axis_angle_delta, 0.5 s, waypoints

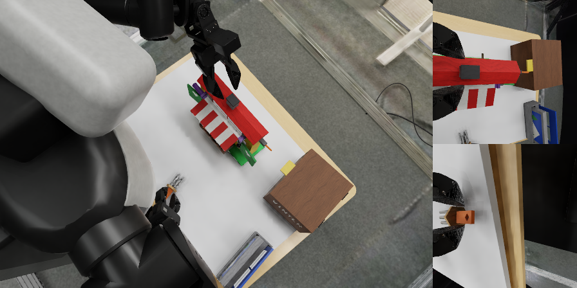R 64 -47 24, 38 51 -77, -17 86 49, 29. L 372 32 291, -1 -58 -82, -100 -1 3, 41. Camera 117 -236 1142, 15 19 -97, 78 -62 0

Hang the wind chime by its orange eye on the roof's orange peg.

right position: 0.4 0.3 0.1; rotation: 0.99 0.14 0.04 0.4; gripper: 0.0
left position: 0.0 0.0 0.0; rotation: -0.98 0.19 0.04 0.1; gripper: 4.2
